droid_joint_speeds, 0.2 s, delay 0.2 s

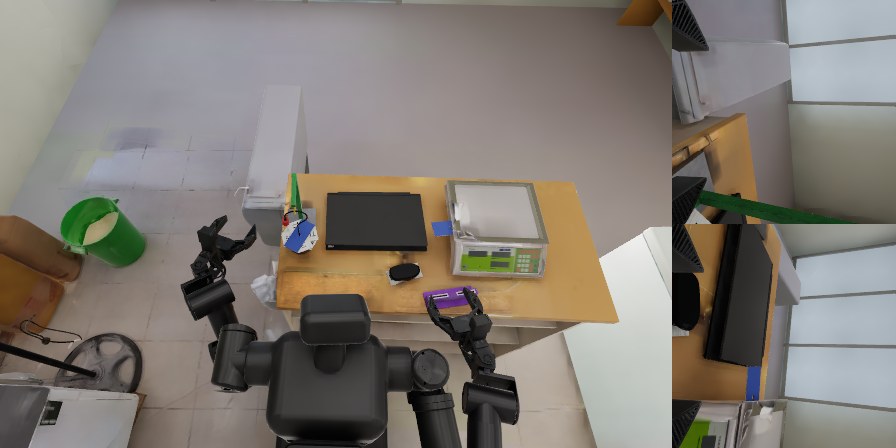R joints 81 -9 -56 -157 -51 4 26, 264 -343 168, 93 24 -27, 25 -97 0, 103. L joints -4 7 29 -147 -9 69 -55, 483 325 165, 92 -28 -28, -29 -96 1, 103. Camera -115 -23 1255, 48 2 -88, 4 -100 0

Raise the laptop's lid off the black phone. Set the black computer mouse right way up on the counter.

[-0.15, -1.34, -0.59, 0.61, 0.01, 0.28, 0.63, 0.25, 0.83, 0.07, 0.00, -0.54, -0.04, -1.04, -0.16, 0.45]
